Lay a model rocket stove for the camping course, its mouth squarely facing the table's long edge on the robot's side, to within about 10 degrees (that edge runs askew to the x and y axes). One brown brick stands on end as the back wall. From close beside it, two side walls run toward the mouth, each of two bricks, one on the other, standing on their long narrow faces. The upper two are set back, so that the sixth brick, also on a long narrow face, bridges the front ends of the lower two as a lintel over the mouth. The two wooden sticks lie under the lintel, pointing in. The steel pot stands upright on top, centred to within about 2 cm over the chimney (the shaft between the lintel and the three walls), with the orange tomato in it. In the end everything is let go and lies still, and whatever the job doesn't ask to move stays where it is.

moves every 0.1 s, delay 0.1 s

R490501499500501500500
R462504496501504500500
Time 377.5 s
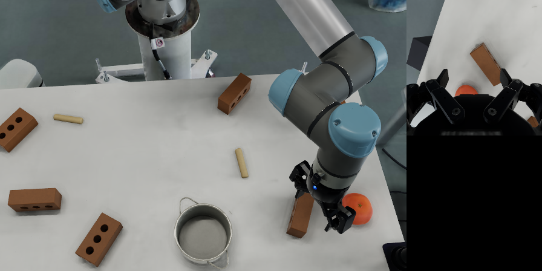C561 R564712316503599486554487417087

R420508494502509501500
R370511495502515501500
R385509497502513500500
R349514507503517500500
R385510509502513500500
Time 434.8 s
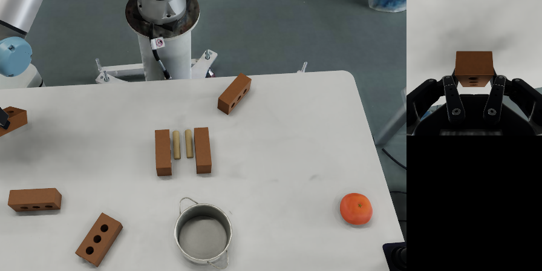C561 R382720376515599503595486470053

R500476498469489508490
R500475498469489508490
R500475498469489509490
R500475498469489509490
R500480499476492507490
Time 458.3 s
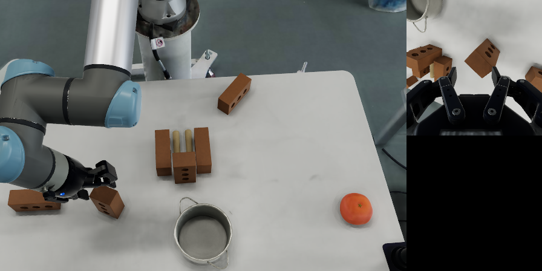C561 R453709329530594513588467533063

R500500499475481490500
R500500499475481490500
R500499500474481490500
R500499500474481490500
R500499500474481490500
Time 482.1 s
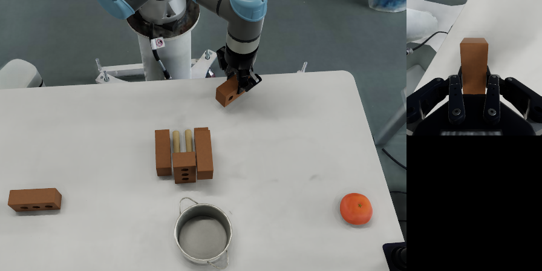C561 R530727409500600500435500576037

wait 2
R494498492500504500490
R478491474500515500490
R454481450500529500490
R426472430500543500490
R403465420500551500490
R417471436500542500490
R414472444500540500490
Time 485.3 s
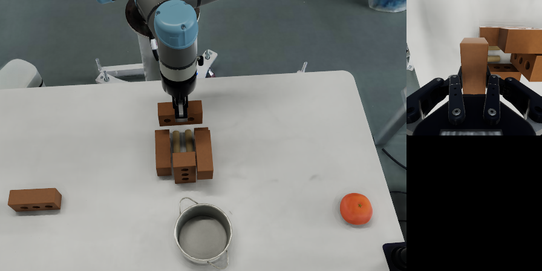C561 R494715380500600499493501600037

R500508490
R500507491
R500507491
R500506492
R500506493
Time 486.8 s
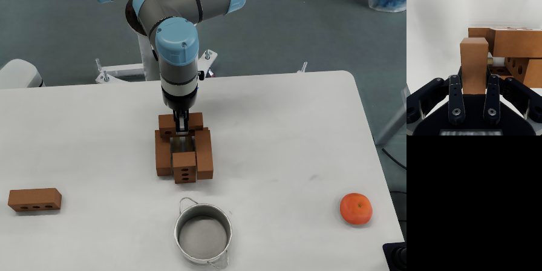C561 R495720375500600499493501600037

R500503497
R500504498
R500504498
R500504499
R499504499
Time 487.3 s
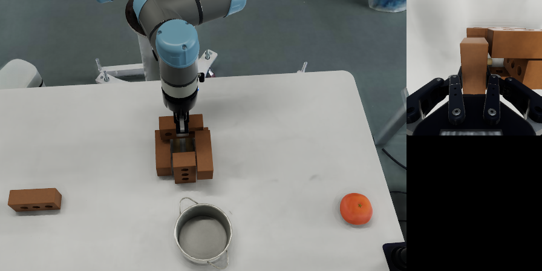C561 R495720374500600499493501600037

R499503500
R499503500
R499502500
R499502500
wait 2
R500500500501500500514
R500500500500500500510
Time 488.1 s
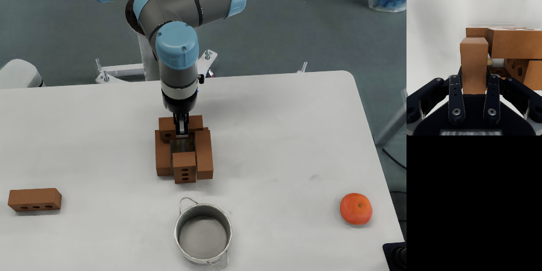C561 R495721374500600499493501600037

R500498500500500500510
R501496499500500500510
R501490499500500500519
R501484499500500500512
R501479500500500500512
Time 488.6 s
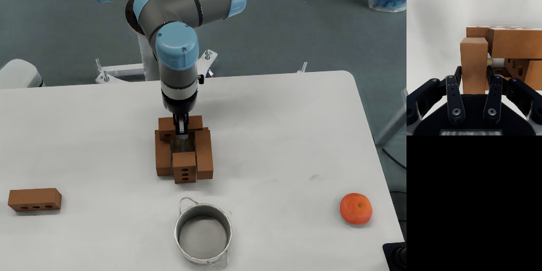C561 R495720374500600500493500600046

R501476500500500500512
R500474500
R500473500
R500473500
R500474499
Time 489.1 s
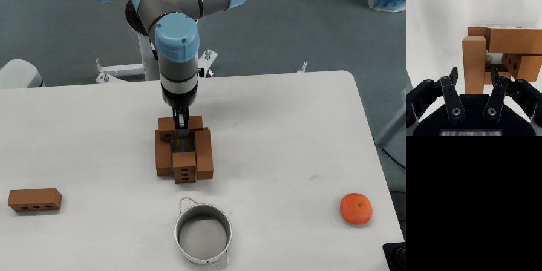C561 R495714374500600500493500600059

R501480499
R501486499
R501491500
R501494500
R501496500
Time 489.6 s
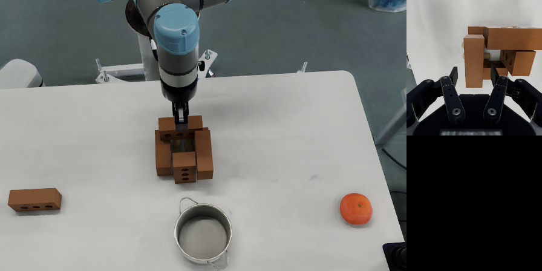C561 R495709374500600500493500600059

R501497500
hold
hold
hold
hold
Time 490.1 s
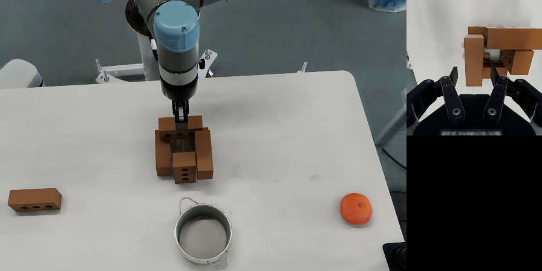C561 R495708374500600500493500600059

hold
R494502493
R477503474
R450507447
R415513421
R423512431
R392520420500501500500
R415517441
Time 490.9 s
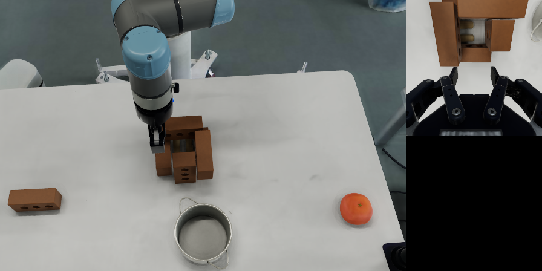C561 R477711357500600500493500600059

R383526434
R407522452
R377531449500501500500
R403525464
R381532466
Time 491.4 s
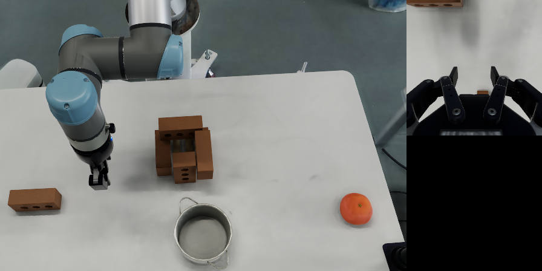C561 R446717340500600500494500600059

R377535473
R401528481
R417525488500501500500
R447517494
R467511497
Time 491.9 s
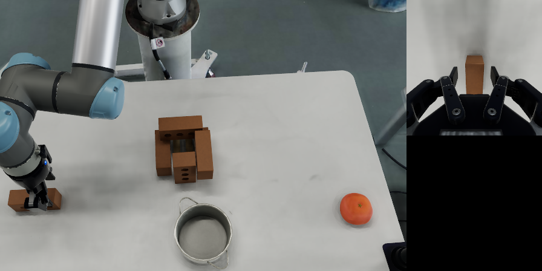C561 R417725333500600500494500600059

R482507499
R491504500
R495503500
R497502500
R498502500
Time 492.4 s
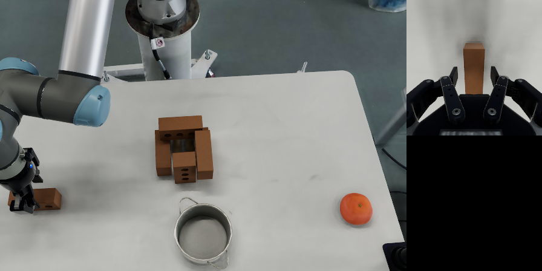C561 R413727333500600500495500600059

hold
hold
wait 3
R501505500
R501511500
R501517500
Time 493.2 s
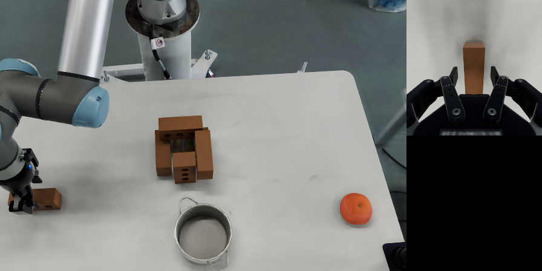C561 R412727333500600499495501600059

R501522501
R501523501
R501520501500500500492
R501515501500500500492
R501510501500500500460
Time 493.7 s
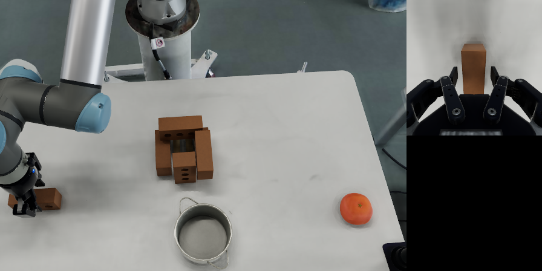C561 R412733333500600499495501600059

R501507501501500500460
R501504501501500500460
R501502501501500500460
R501501500500500500463
R501501500500500500463
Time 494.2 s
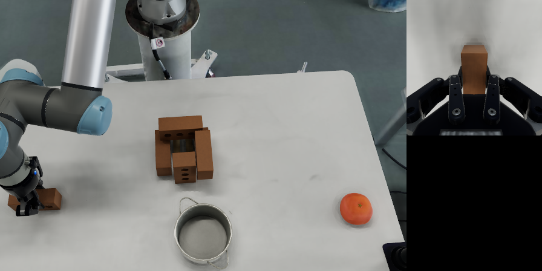C561 R412735333500600500495500600037

R500495500500500500463
R500489500
R500484501
R504481502501492500490
R507478502500484500490
R510478503500476500490
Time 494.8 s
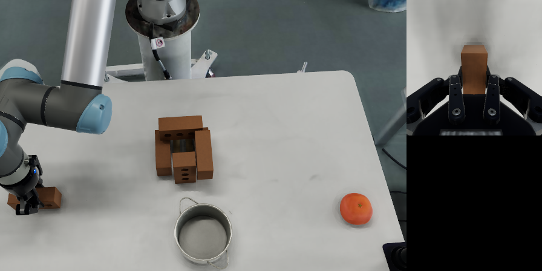C561 R413732333500600500492500600037

R512479503500472500490
R513479504500469500490
R514480505500468500490
R514480505499467500490
R514480505499467500490
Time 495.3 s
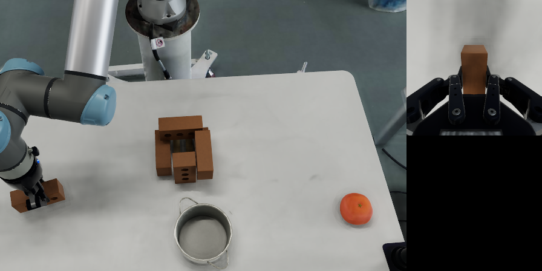C561 R417727335500600500462500593037

R511484504499474500490
R507488503500482500490
R504492502500490500490
R502494501500495500490
R501495500
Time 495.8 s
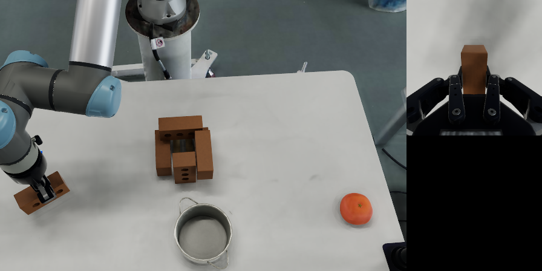C561 R419724336500600500444500583037

R501496500
R500496500
R500497500
hold
hold
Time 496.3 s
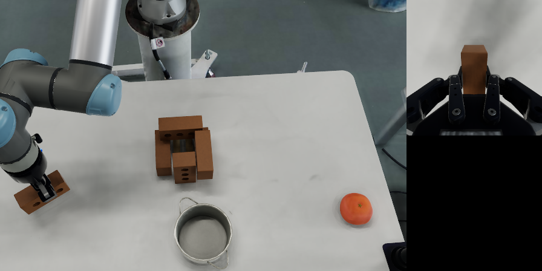C561 R419723336500600500443500582037

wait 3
R507499501500497500490
R527494504500488500490
R554488510500475500490
R584482519500460500490
R608478530500447500490
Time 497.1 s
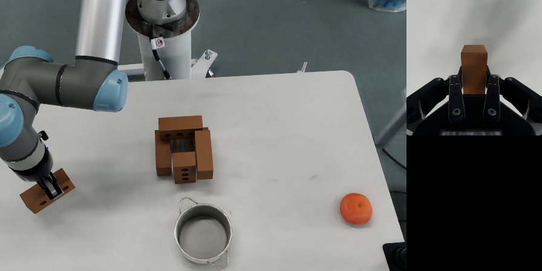C561 R427721337500600500433500574037

R622476541500437500490
R597481536500449500490
R594483543500448500490
R587486546500450500490
R579488547500452500490
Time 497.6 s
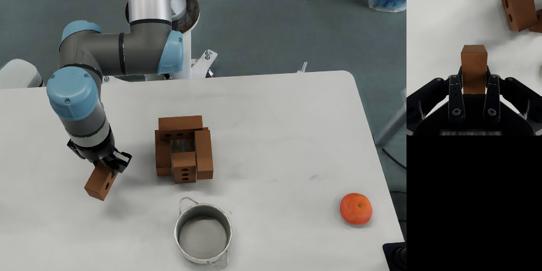C561 R458715348500600500404500527037

R564491541500460500490
R543494529500472500490
R525497518500483500490
R513499510500491500490
R506500505500496500490
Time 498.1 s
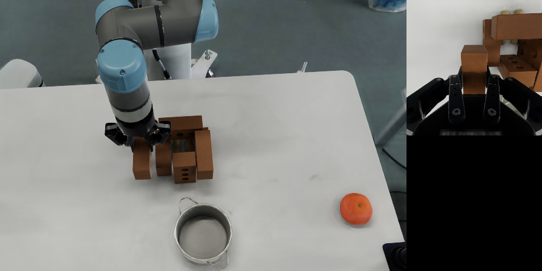C561 R474712357500600500400500494037

R503501503
R501501501
hold
hold
hold
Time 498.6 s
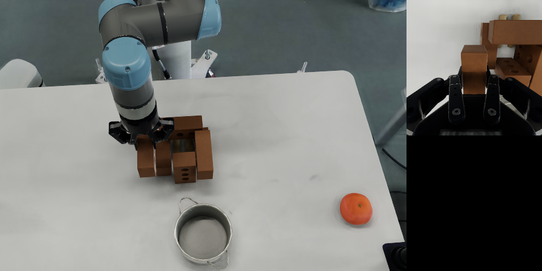C561 R475712358500600500400500493037

hold
R503504500
R507507500
R510509500
R512511501
R512511501
R511511502
R511510502
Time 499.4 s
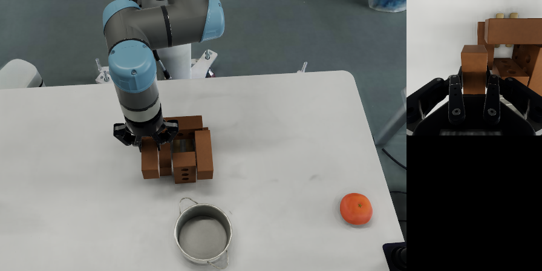C561 R477715358500600500400500493037

R510510502
R509509501
R508508501
R507507501
R507506501
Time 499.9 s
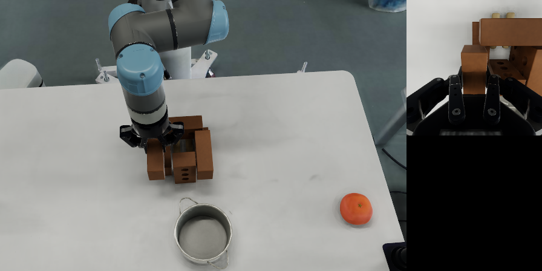C561 R480717358500600500400500493037

R506506501
R506505501
R505505501
R504505501
R504505501
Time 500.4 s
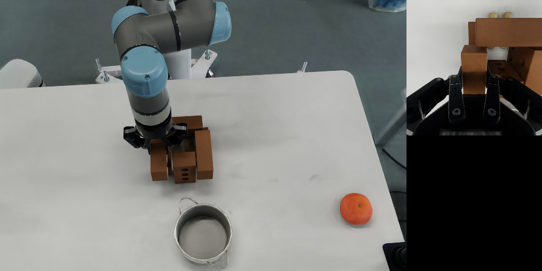C561 R482718358500600500400500493037

R504504501
R504504501
R504504501
R504504501
R503504501
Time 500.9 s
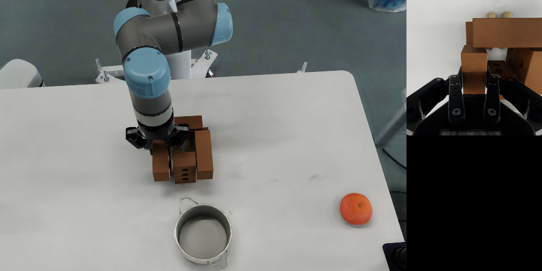C561 R482719358500600500400500493037

R502504501
R502504500
R501504500
R501505500
R501504501
